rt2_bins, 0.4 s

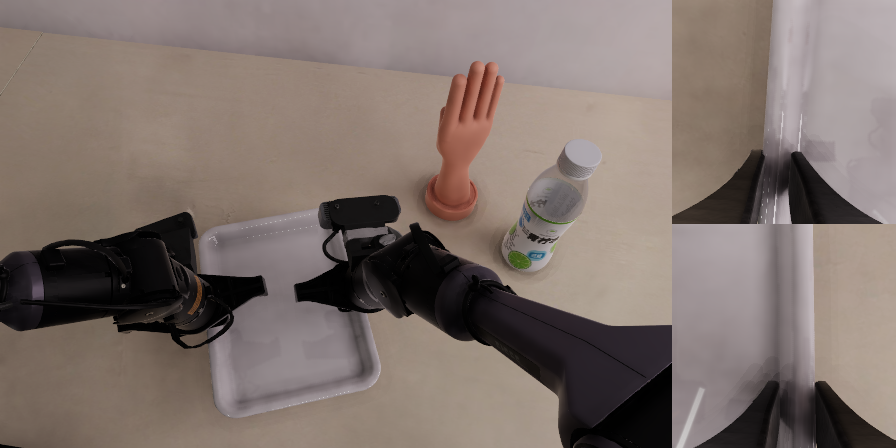R 295 -22 69, 31 26 -91, 38 -92 -13, 18. L 229 143 71, 27 -2 -96, 40 -91 13, 16. Camera -8 -58 694, 53 10 -84, 19 -98 0

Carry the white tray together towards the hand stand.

0 139 89 124 128 128 128 235 139 89 124 128 128 128 239
